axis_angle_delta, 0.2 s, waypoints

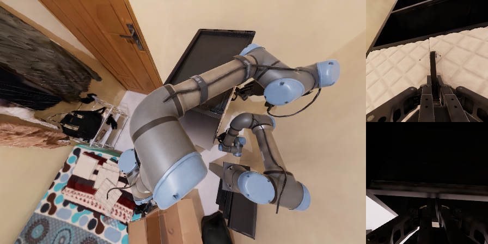R 347 -268 323, 13 65 -75, 98 -21 -1, 11. L 460 -213 1076, 31 48 -82, -87 50 -3, 13. Camera 71 -20 1598, 31 15 -94, 18 -98 -10

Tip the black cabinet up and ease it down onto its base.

right position: -0.4 0.5 -0.1; rotation: 0.39 0.69 0.61 0.2; gripper: 1.0
left position: -0.1 0.1 -0.1; rotation: 0.71 -0.04 -0.71 0.5; gripper: 0.0
